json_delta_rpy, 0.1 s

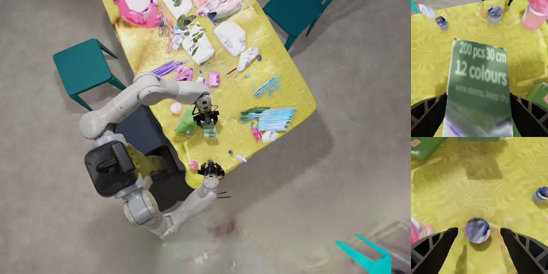R 352 -196 51, 26 43 -87, 86 -50 0, 61. L 455 14 75, -14 -48 -87, -96 26 1, 67. Camera 324 -162 1429, 6 9 -99, 87 -49 1

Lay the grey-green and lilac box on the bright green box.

{"right": {"grip": 0.75}, "left": {"position": {"x": -2.8, "y": 2.4, "z": 2.4}, "rotation": {"roll": 0.0, "pitch": 0.1, "yaw": -4.0}, "grip": 0.74}}
